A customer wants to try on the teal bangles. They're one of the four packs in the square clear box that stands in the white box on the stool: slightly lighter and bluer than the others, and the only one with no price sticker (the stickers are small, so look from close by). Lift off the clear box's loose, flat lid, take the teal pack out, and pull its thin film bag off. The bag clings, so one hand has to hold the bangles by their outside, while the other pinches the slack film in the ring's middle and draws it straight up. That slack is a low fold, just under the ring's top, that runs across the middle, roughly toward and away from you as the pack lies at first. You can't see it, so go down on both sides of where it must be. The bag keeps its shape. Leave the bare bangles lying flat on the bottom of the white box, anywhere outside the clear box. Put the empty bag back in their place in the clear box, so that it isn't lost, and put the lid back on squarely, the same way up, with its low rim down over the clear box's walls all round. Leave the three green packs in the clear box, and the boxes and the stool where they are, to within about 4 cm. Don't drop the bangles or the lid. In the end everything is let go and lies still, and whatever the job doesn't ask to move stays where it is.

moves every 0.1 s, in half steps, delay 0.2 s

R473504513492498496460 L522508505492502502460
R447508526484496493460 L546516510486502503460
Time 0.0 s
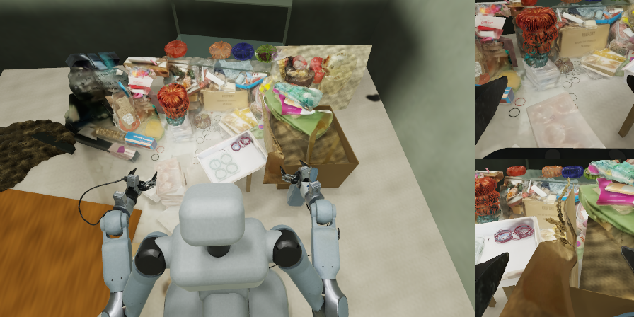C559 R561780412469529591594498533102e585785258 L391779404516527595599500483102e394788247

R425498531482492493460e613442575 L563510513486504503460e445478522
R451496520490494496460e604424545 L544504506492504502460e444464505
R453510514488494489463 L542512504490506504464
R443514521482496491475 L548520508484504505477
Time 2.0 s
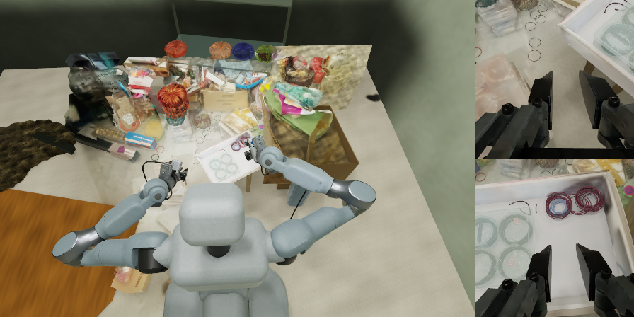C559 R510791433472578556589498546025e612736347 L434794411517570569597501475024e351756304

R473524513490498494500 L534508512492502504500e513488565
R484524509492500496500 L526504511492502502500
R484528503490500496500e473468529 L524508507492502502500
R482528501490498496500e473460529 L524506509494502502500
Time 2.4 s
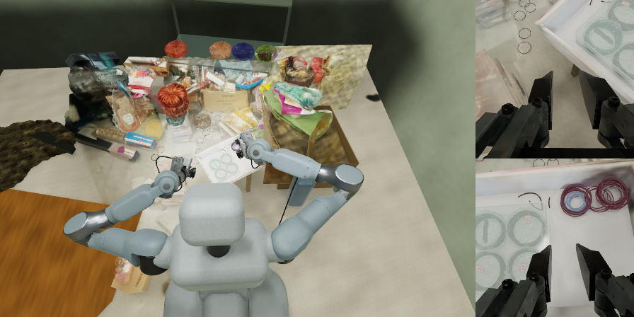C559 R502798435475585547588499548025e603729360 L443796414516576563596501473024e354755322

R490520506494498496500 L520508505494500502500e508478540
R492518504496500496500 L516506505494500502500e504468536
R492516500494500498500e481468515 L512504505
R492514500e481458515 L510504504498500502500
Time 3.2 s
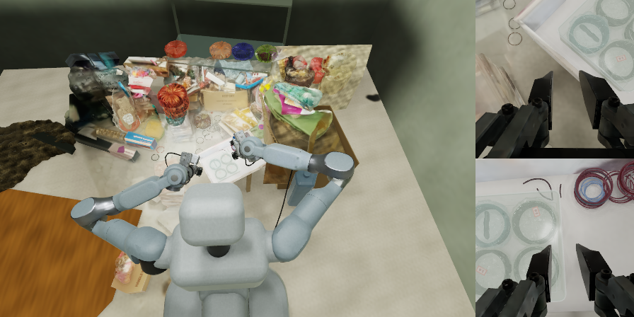C559 R497806435478590539587499550025e595719368 L450798415516581557596501473024e358751334

R500504500e490470504
R504498504
hold
hold
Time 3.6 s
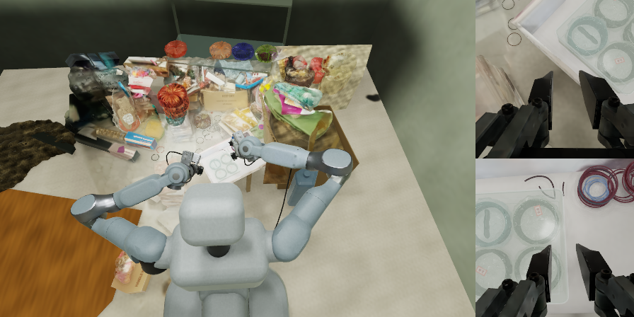C559 R496807435479590538586499551025e593716369 L451798416516581556596501472024e358749336

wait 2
R496528504
R492558508
R496566502
R500544496e483488511
R502526496e486472507
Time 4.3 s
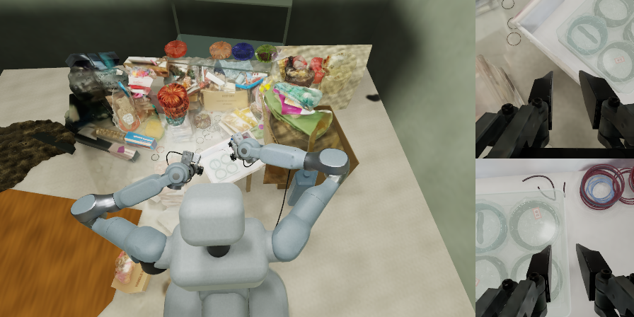C559 R495813436478590539586499551025e591718371 L451798416516581556596501472024e358749336

R506520498
R508526494
R508522492496500498475
R508520490496500498475e496492502
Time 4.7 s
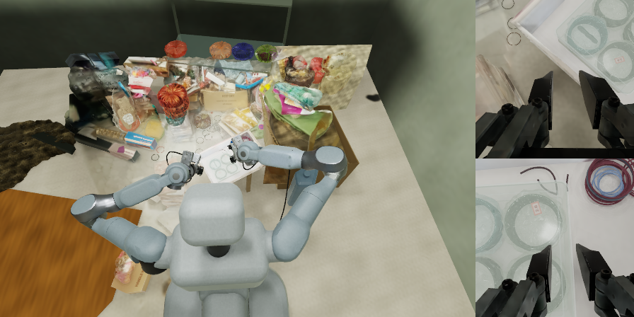C559 R494817437478589539586499551025e589716372 L451798416516581556596501472024e358749336

R510520490496500498485e496492502
R509518488496500498488
R509518488496500496488
R509518488496500496488
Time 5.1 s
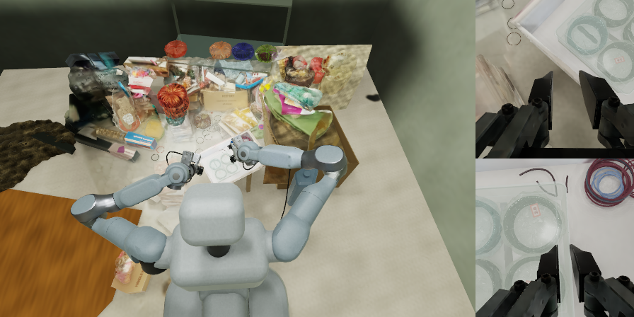C559 R494817437477589539586500550013e588715372 L451798416516581556596501472024e358749336

R504498492
R502478498
R511458486496498498490
R517442475496498498490
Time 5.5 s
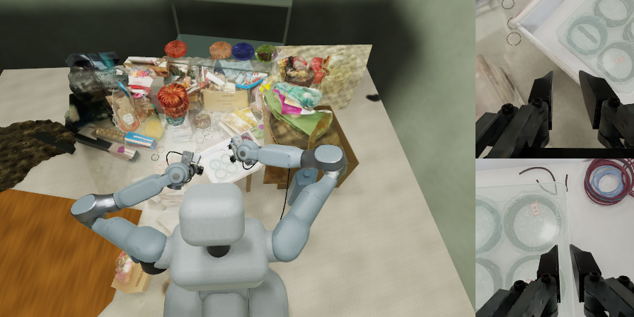C559 R495817437479590538587499550013e588713372 L451798416516581556596501472024e358749336

R526462457494500498490e519448473
R526486453496498498490e513454477
R532504453494498494490
R517504473
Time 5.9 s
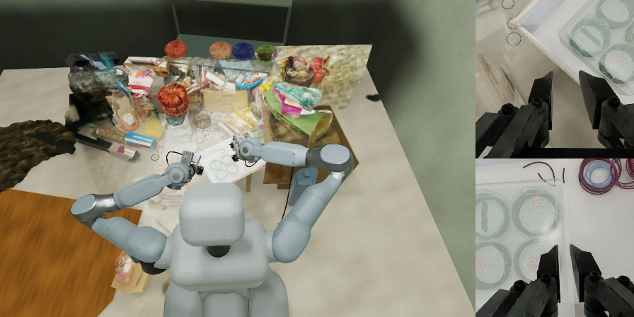C559 R499809431480592535586500550013e591707369 L451798416516581556596501472024e358749336

R511500478
R515502475496500498490e501472488
R513504475e494464490
R511500482
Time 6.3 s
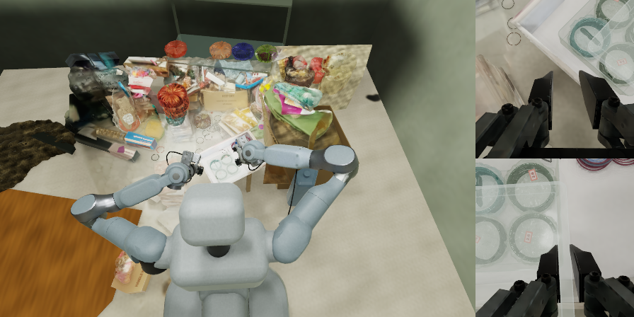C559 R503810425482593532586500550013e593703366 L451798416516581556596501472024e358749336

R511502482498500498490
R509502484e494476494
R509500486496498500490e490470494
R509500484
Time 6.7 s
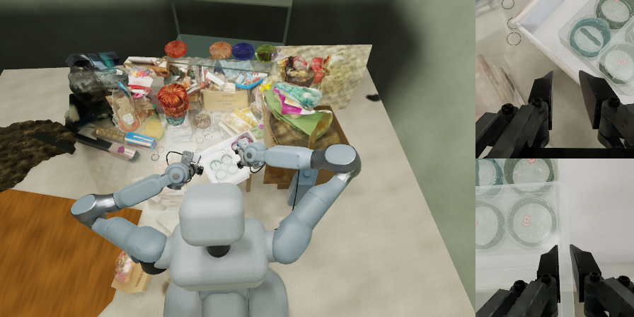C559 R505810421483594531587500550013e593699364 L451798416516581556596501472024e358749336

R509502488
R504502490
R502500496e492486500
Re490486502
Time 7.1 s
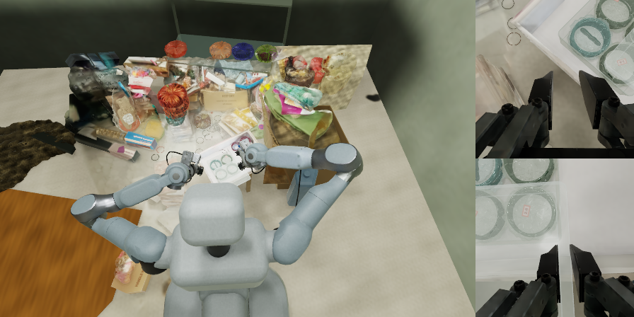C559 R506810419483594529586500551013e592695363 L451798416516581556596501472024e358749336

hold
hold
hold
hold
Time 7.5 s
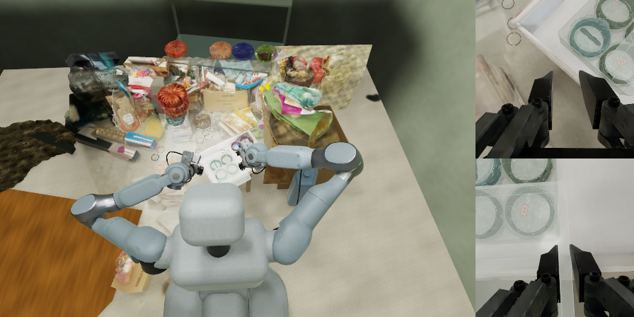C559 R507810419483594529586500551013e591694363 L451798416516581556596501472024e358749336

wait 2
R500506498
R500512498500502498490
R502518496e484490507 Le494470504
R502520494e484486505 Le492460506
R506510498500500500514 L494498502
R504502500500500500512
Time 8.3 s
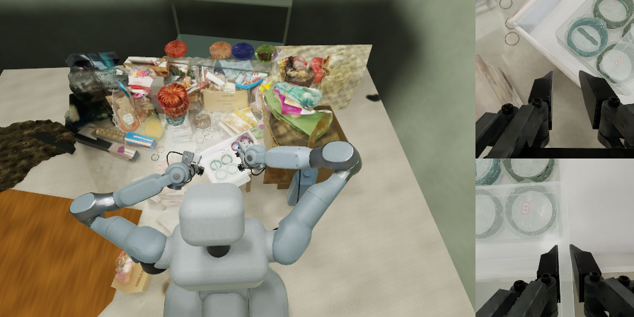C559 R506813418483594529587500550013e590693364 L452798415516581556596501471024e358747337

R502502500500502500510
R502504498
R502504498
R502504498
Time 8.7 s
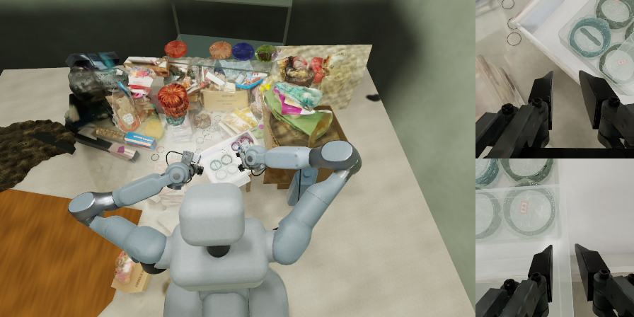C559 R507813419483594530587500550023e589692364 L451798416516581556596501472024e358745337

R502502498
R502486498500498500500
R502468498502494502500
R502454502508484510500
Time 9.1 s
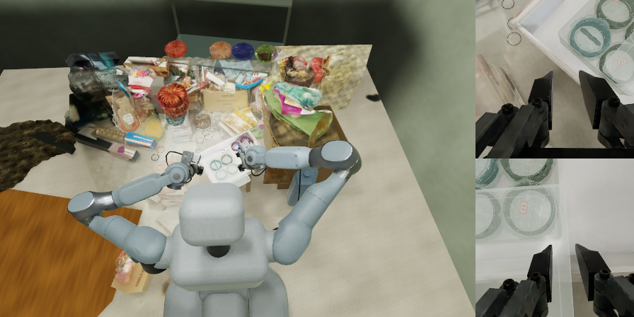C559 R507813418483594529587500550024e590692363 L451798416516581556596501472024e357744337

R502450508513476517500e550490446 Le496468504
R508454506513474517540e551492440 L512508507500484500500e518474539
R514456509515474517540 L521512515500470502500
R520460511513474517540 L537518514498468500500
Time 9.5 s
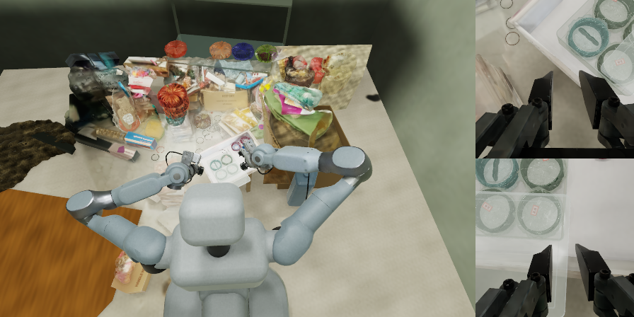C559 R507805418472591531579503562029e597691355 L451798416514581556597501475024e359742339

R524462511513474517532e543508442 L533518517500466500500
R527464517513476517520e534502445 L533520517500468500500e569488577
R533466521513476517509 L533520517498468500500e570448581
R535468524515476517500 L527514523500466502500
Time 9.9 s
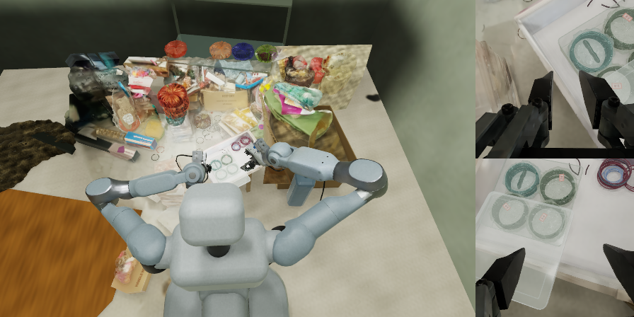C559 R510798419454583532563505578079e608694344 L457801418500582558600500499024e370743354

R537468526515476517500 L525512525502466502500
R523480519508488510500 L511508519502480504500e556414545
R523482521508490508500 L507504520504482504500e553434534
R517476513510484510500 L507504522504478504500
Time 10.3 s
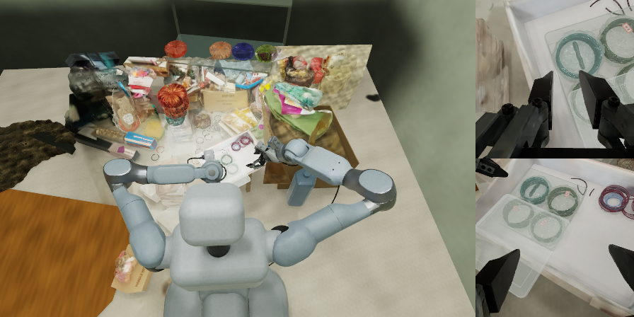C559 R515792422439574529547504588085e614698336 L464805420488583555598500522024e385732369

R525482519510488510500 L513506519502480502500
R515488513506494506500 L503502514502488502500e539454516
R514492511504494504500 L501502514502490502500e535452514
R512488509506490506500 L501500516504488502500
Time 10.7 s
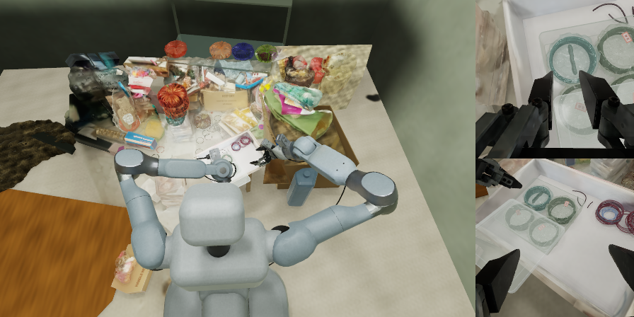C559 R518789424432568526538502593085e615700334 L467807422480583553594501534024e396724375

R515488513506492506500 L503500516504486502500
R515488513506492506500 L503502514502486502500e540470512
R513488513506492506500 L505506514502486500500e540466510
R513488513506494504500 L501498520506490502500
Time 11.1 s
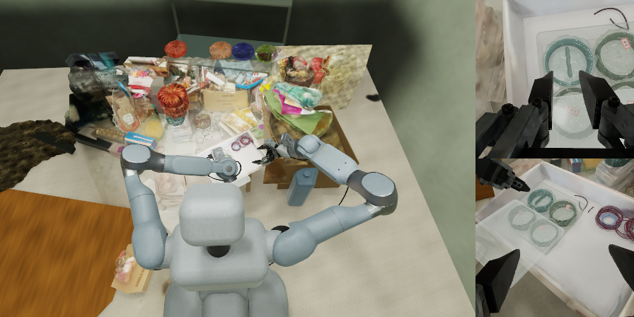C559 R520787424427565523531501595085e615701334 L469808423475582551591501542024e402719377

R508492510 L497498514504494502500
R504494508 L494496508
R500494504 L494496508
R500494504 L494496506
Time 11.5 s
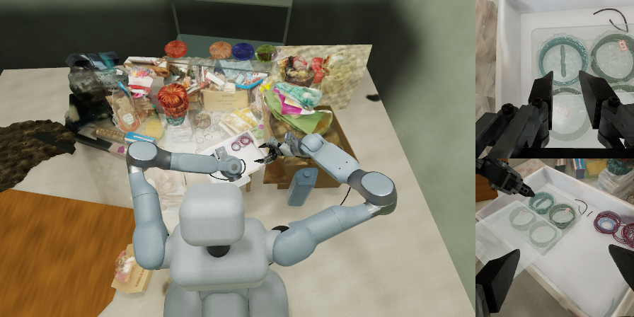C559 R521786425425563522527499596085e615702334 L470809424473582550588501547024e407716379

R500494504 L494496506
R500494504 L496498506
R500496504
R500498502
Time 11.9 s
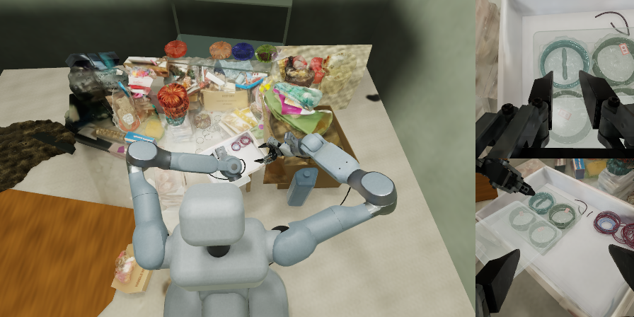C559 R521786426425563522527499596085e615702334 L469808424472582551588501547024e407715379

R502498502
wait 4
L493526514
L487550529
L479564531
L483550517
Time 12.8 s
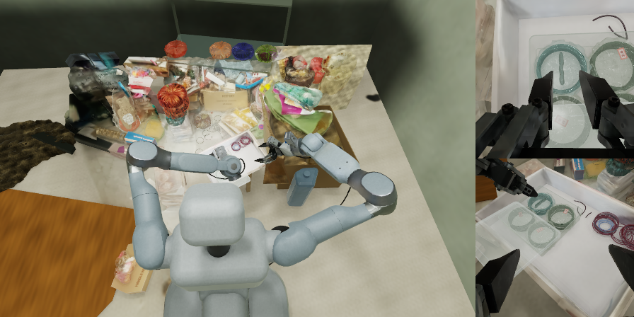C559 R522786426425562522528499596085e615702334 L469811427473581551588500547024e407716379

L492536504
L498518498498500500476
L500508498500500500476
L502502500500500500487
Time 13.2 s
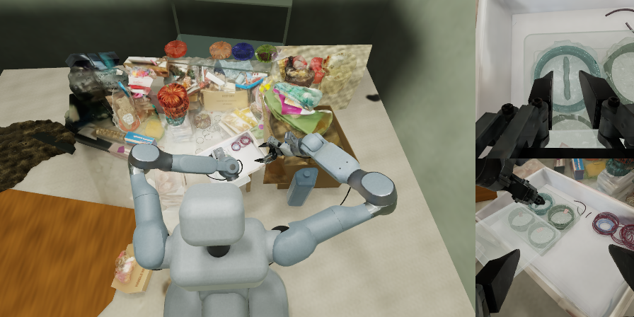C559 R522786426425562522528499596085e615702334 L466819430472581551588501548019e407721379

hold
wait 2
L502490498
L502480498
L502474500
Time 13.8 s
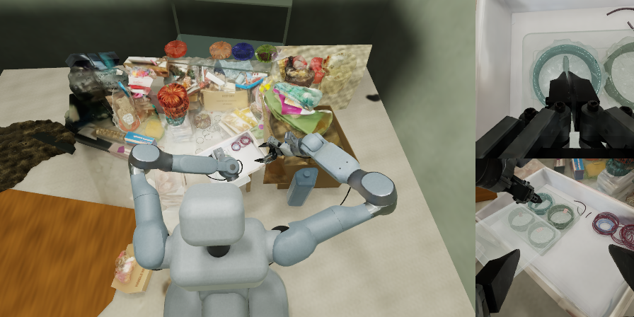C559 R522786426425562522528499596085e615702334 L466820430472581551588501548003e407722379

L502472502
L502462502500506500498
L502450504500510500498
L506446504502522498498
